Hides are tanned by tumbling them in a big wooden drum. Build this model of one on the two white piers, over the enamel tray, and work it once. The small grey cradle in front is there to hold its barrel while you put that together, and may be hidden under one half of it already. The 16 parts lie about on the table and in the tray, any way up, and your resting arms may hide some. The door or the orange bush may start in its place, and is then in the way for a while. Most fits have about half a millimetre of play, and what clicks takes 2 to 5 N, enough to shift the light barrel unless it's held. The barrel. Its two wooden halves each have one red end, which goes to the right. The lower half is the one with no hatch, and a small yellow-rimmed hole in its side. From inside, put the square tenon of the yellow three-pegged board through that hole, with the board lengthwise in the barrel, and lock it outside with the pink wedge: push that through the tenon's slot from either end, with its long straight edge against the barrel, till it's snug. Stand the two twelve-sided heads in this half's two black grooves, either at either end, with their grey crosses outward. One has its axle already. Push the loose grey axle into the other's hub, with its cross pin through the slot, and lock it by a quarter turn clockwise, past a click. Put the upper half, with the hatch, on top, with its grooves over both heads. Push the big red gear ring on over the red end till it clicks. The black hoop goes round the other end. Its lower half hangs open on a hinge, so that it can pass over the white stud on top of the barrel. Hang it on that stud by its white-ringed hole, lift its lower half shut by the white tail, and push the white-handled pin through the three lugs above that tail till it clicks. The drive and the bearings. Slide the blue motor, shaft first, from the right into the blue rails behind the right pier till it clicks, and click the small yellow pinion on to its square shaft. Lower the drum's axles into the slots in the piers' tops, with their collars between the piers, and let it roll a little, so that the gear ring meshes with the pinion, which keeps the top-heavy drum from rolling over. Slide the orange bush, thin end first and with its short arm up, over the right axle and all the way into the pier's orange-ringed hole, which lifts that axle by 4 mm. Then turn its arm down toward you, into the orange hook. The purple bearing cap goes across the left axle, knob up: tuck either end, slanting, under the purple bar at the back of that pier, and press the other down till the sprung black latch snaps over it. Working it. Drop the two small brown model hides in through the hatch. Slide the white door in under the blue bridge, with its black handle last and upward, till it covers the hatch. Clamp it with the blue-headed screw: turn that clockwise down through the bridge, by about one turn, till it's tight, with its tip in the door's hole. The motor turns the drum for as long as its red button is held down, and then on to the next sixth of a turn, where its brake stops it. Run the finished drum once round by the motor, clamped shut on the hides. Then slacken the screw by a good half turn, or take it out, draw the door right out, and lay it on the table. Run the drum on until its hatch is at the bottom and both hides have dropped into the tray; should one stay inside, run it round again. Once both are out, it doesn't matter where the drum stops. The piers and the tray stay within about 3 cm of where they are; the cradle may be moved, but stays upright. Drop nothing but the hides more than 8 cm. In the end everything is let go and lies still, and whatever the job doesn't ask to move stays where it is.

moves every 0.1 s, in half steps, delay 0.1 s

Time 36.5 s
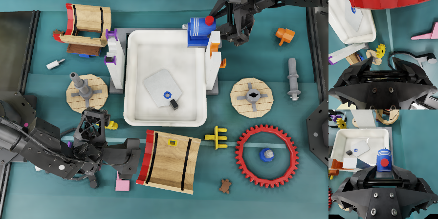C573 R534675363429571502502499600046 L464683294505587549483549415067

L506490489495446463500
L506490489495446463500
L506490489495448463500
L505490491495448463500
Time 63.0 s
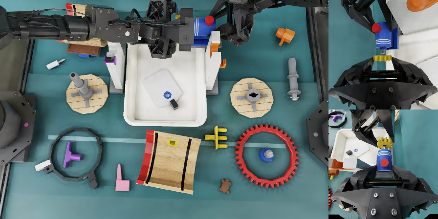C573 R534675363429571502502499600046 L514675366552569551499560420058

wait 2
L503500499
L504500500
L505500498
L504500500
L503502499
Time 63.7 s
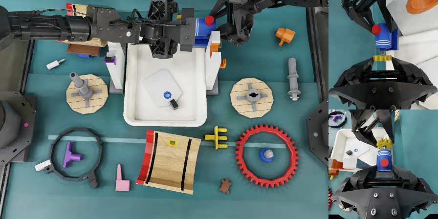C573 R534675363429571502502499600046 L515675366552568551499560420058

L502502501
L504500500
hold
hold
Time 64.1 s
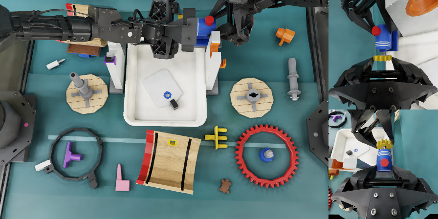C573 R534675363429571502502499600046 L516675366552568551499560420058

hold
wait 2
L505500503
L513500501
L513498501
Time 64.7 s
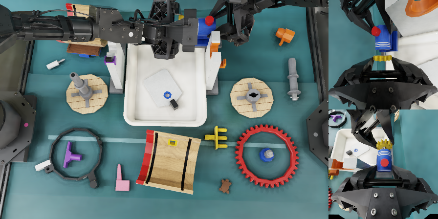C573 R534675363429571502502499600046 L516675366552569551499560420058

L500500500
L500500500500500500490
L500500500
hold
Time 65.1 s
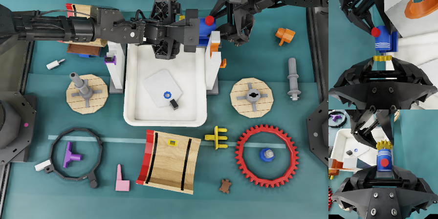C573 R534675363430571502502499600046 L517675366551569551499560420058

hold
L493500501
L486500501
L481502501
L477500501
L479502500
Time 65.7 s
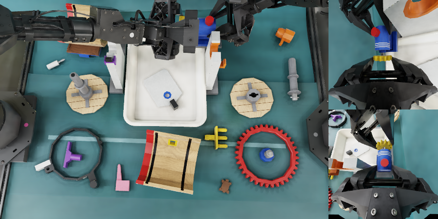C573 R534675363430571502502499600046 L516675366552569551498561421058

L484500500
L487496502
L487494502
L489494503
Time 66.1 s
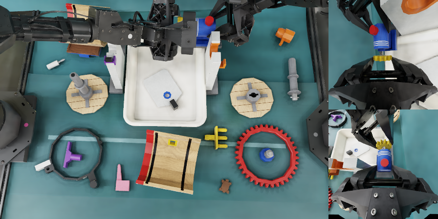C573 R534675363430571502502499600046 L515676365551569551497561421058

L489496503
L491496504
L494498503
L496498503
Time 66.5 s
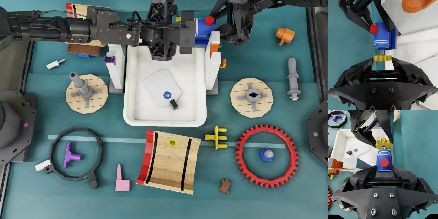C573 R534675363430571502502499600046 L514675365551569551498560420058

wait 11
L504498502
L505498503
L506498501
L506498501
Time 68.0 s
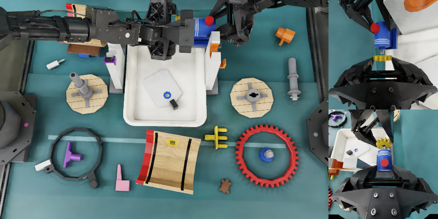C573 R534675363430571502502499600046 L514675366551569551499560420058

L506496501
L508496502
L508496502
L506498501
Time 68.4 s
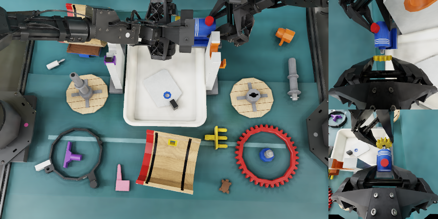C573 R534675363430571502502499600046 L514675366551569551499560420058

hold
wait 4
L500504500
hold
L500502500501500498490
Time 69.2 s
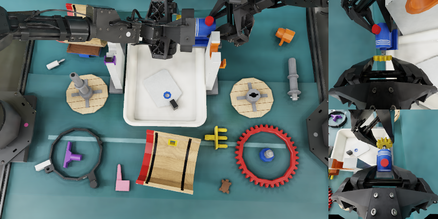C573 R534675363430571502502499600046 L514675366551569551499560420058

hold
hold
L499506497
L499504497
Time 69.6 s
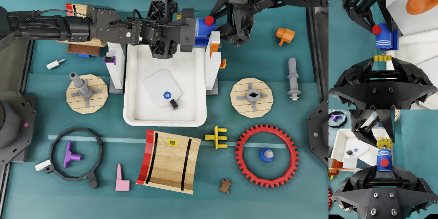C573 R534675363430571502502499600046 L515674366552568552499561421058

L499504497
L499502497
L497504496
L497502496
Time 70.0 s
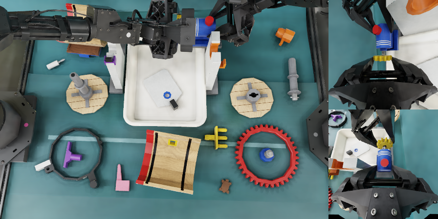C573 R534675363430571502502499600046 L515674366552568552499561421058

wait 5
L502498501
L504498500
L504500500
L506498501
L508498502
L509498500
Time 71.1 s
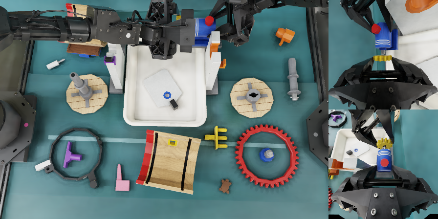C573 R534675363430571502502499600046 L514675366552569551499560420058

L511496501
L513492501
L513494501
L512492500
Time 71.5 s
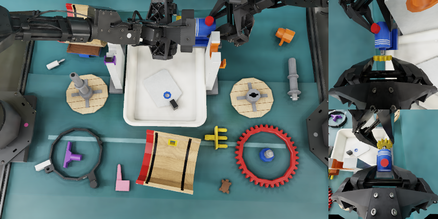C573 R534675363430571502502499600046 L514676366551569551499560420058

L512492500
L512492500
L512492500
L507494499
L504496500
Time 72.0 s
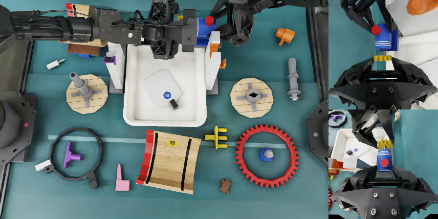C573 R534675363430571502502499600046 L515675366551569552499560420058

L504498500
L503498499
R499500502 L504498497500502500490
R498502504 L502498496
R498502504 L500498496
R498502504 L500500496
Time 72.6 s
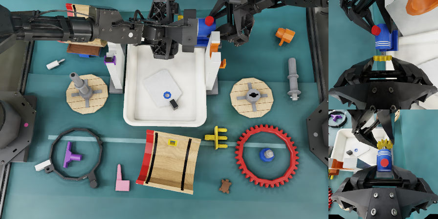C573 R534675363430571502502499600046 L515675366551569552499561420058

R498502504 L500500496
R500502504 L500500496
R500502504 L502500496
R498502504 L502500496
R500502504 L505498496
R500502504 L504500497
R498502504 L506498497
R498502504 L508498498
R498502504 L506498497
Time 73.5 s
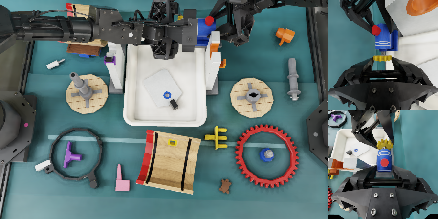C573 R534675363430571502502499600046 L515675366551569551499560420058

R498502504 L506500497
R500502504 L506500497
R500502504 L506500497
R498502504 L506498497
L506498497
R500502504 L506498497
R500502504 L506498497
R498502504 L508498498
R498502504 L508498498
R500502504 L506500497
R500502504 L506498497
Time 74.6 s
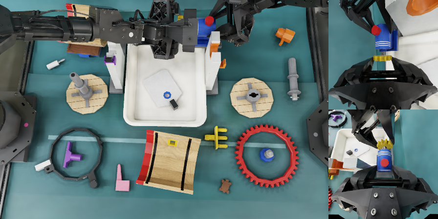C573 R534675363430571502502499600046 L515675366551569551499560420058

R500504504 L507496495
R500506504 L507496492
R500506504 L507498492
R500506504 L506498494
R500506504 L505498491
R499504506 L505498491
R500504504 L506496494
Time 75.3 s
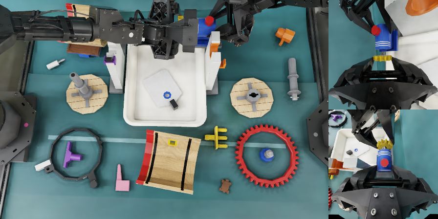C573 R534675363429571502501499600046 L516675366551569551498561420058

R500504504 L502498496
R500504504
R500504504
R500504504
R500504504
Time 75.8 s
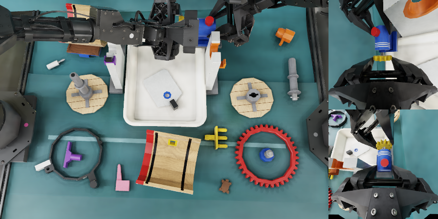C573 R534675363429571502501498600046 L516675365551569551499561420058

R500504504
R500506504
R500504504
R500504504
R500504504
R500504504 L505498498
R500504504 L512498500
R500506504 L514500499
R500506504 L516500500
R500504504 L519500499
R500504504 L519500499
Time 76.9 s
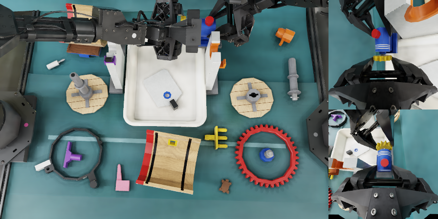C573 R534675363429571502501498600046 L518675365551569551499560420058

R500504504 L514500499
R500504504 L509500500
R500504504 L508500498
R500504504 L509500500
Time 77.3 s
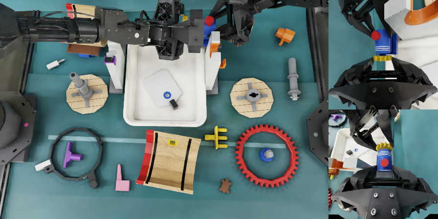C573 R534675363429571502501498600046 L519675365551569552499560420058

R500504504 L509500500
R500504504 L509500500
R500504504 L507502499
R500504504 L509498500
R500506504 L509500500
R500504504497502501514 L509500500503504499514
R500504504497502501509 L509500500501504498511
R500506504497502501505 L507500499501502498508
R501512503 L494508511
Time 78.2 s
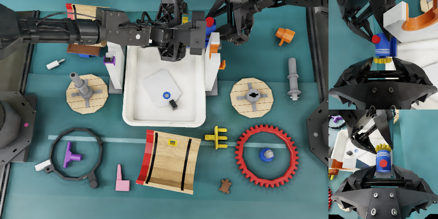C573 R534674363428570503502498600054 L521674364553568550498561421067

R503512504 L490508515
R505516503 L491504513
R526494503 L477482496
R546472503 L463462480
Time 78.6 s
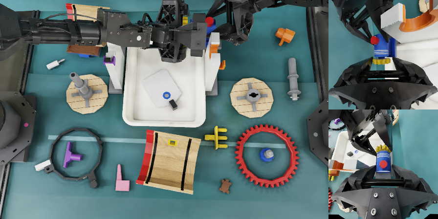C573 R534673363428569502502499600053 L521674363553568551497561421067

R545434505499498497500 L453432449495496497500
R541416513 L452412421492494493500
R525402512502496492500 L451408395487496491500
R516394509508490490500 L446412383482496490500
